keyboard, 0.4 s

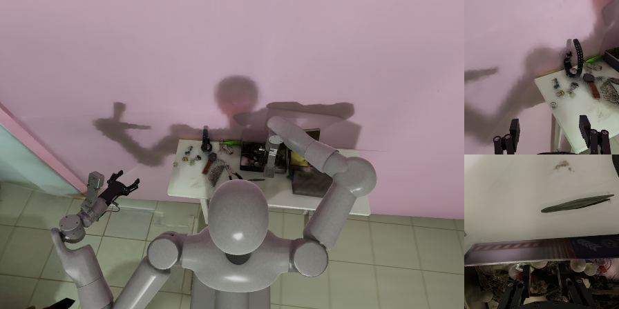R 184 1155 612, -2 100 -4, -99 -1 11, 32. L -377 973 448, 42 31 85, 90 -2 -44, 71. Camera 1206, 1 87 50, 100 -2 0

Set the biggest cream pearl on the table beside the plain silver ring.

R> d1 f22 x1
